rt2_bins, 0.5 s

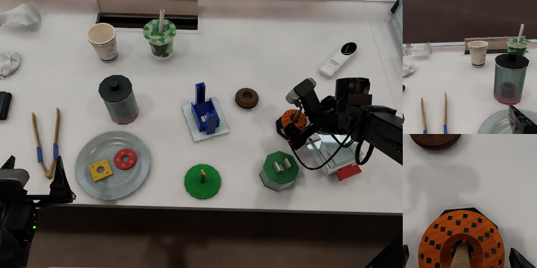R 414 -257 41, 46 36 -81, 62 -79 0, 83. L 245 307 163, 100 2 -4, 2 -100 -1, 88. Camera 8 -6 737, 47 -1 -88, 1 -100 2

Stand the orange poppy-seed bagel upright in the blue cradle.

0 128 128 127 128 129 128 12 128 128 128 128 128 128 0
